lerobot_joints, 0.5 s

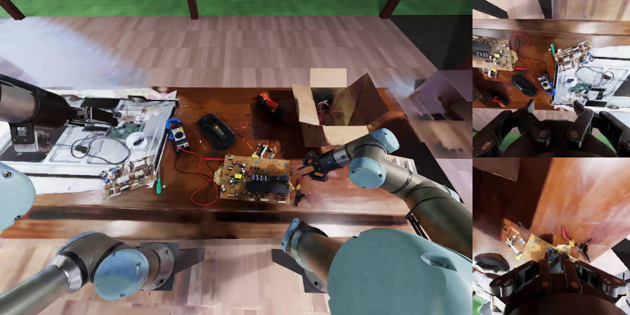R joints 55 -101 136 -112 -66 -156, 365 -288 109, 6 46 -89, -87 -41 -27, 27. L joints 73 -127 113 -104 -82 -16, 372 392 425, 47 0 -88, -2 100 -1, 88. Camera 75 2 775, 48 1 -88, 1 -100 -1
{"right_j1.pos": 54.8, "right_j2.pos": -101.3, "right_j3.pos": 136.3, "right_j4.pos": -111.7, "right_j5.pos": -65.8, "right_j6.pos": -155.8, "right_grip.pos": 31, "left_j1.pos": 72.6, "left_j2.pos": -126.8, "left_j3.pos": 112.6, "left_j4.pos": -103.6, "left_j5.pos": -82.1, "left_j6.pos": -15.7, "left_grip.pos": 100}

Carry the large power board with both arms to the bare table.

{"right_j1.pos": 52.9, "right_j2.pos": -97.3, "right_j3.pos": 137.3, "right_j4.pos": -113.7, "right_j5.pos": -61.7, "right_j6.pos": -126.5, "right_grip.pos": 31, "left_j1.pos": 72.6, "left_j2.pos": -126.8, "left_j3.pos": 112.6, "left_j4.pos": -103.6, "left_j5.pos": -82.1, "left_j6.pos": -15.7, "left_grip.pos": 100}
